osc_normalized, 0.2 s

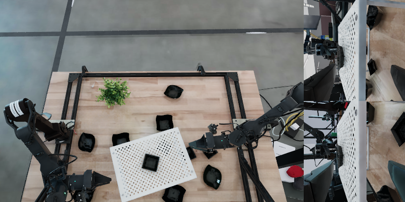R -86 -169 161, -6 97 -25, 7 -25 -97, 66. L -227 190 159, 5 -96 -26, -7 25 -96, 66. Camera -292 2 1054, 43 1 -90, 0 -100 -1

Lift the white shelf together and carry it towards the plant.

[0.000, -0.002, -0.003, -0.002, 0.006, -0.002, -0.66, -0.007, -0.007, 0.014, -0.005, 0.010, 0.002, -0.66]
